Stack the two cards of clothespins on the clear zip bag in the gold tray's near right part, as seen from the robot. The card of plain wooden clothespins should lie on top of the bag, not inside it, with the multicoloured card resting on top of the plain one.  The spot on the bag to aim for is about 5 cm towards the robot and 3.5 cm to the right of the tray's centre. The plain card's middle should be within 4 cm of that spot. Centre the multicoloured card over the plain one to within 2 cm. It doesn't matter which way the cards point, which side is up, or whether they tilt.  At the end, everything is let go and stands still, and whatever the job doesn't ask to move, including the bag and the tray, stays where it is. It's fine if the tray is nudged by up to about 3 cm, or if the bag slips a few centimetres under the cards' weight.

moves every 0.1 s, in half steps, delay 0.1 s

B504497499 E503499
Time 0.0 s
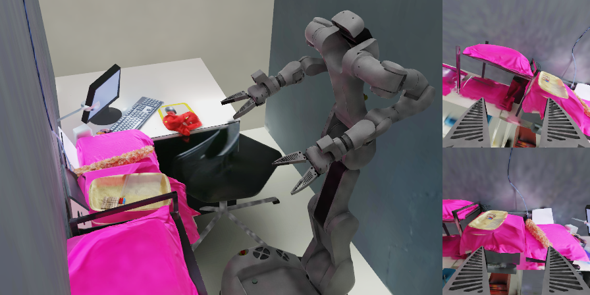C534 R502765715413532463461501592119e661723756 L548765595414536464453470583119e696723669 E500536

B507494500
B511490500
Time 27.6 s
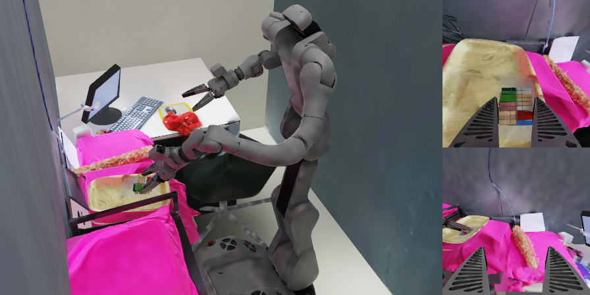C534 R458765732413532463461501592119e617723772 L418798632430570516498476597073e559733596 E500536

L514436482501496513515
L527408476500494526515
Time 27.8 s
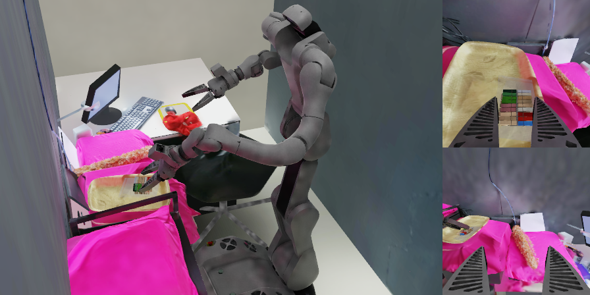C534 R458765732413532463461501592119e617723772 L418790630427566515498475597079e562734595 E500536

L542430482498494521511
L545456490499496514500
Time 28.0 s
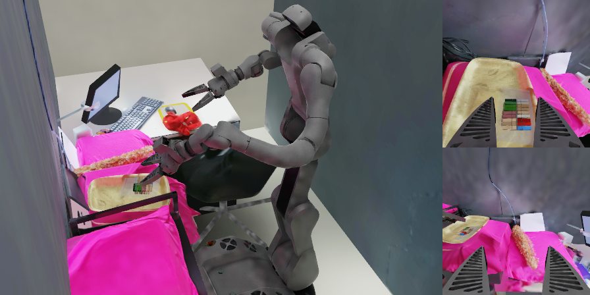C534 R458765732413532463461501592119e617723772 L420783627422561514498475597087e568734593 E500536

L527482498499498508500
L511502504
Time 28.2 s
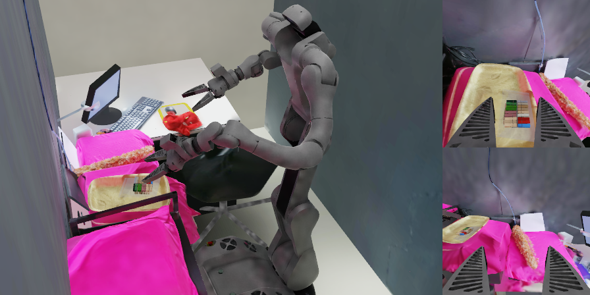C534 R458765732413532463461501592119e617723772 L424778626419557512497475597089e574735593 E500536

L503504503
hold
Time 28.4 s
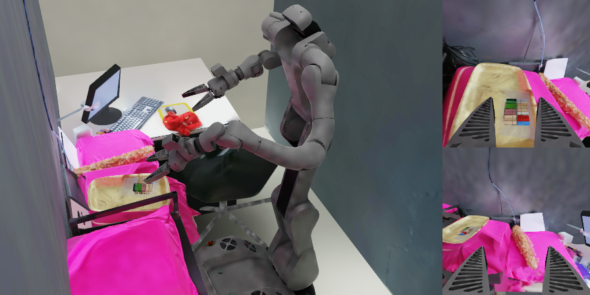C534 R458765732413532463461501592119e617722772 L425779626419557512497475597089e575735593 E500536

hold
hold
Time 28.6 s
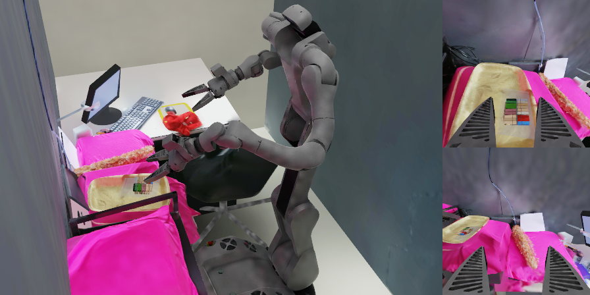C534 R458765732413532463461501592119e617722772 L425779626419557512497475597089e575735593 E500536

hold
hold
